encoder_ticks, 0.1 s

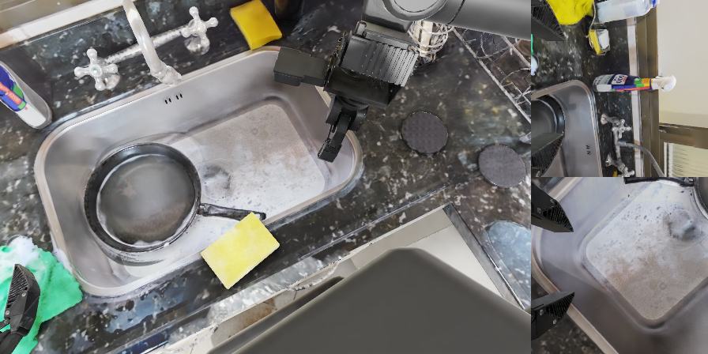R joints -90 -58 86 -108 -128 85 -39, 375 -227 186, 5 6 -100, 73 -68 -1, 79. L joints 33 18 52 -157 45 55 -23, 371 337 314, 92 -25 -29, -26 -97 1, 108. Camera 146 24 821, 31 -15 -94, -45 -89 0
1018,1384,3025,822,590,3011,1605,79,2423,2247,2642,261,2557,2675,1781,108

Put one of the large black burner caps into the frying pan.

987,1343,3046,812,608,3048,1642,80,2423,2247,2642,261,2557,2675,1781,108
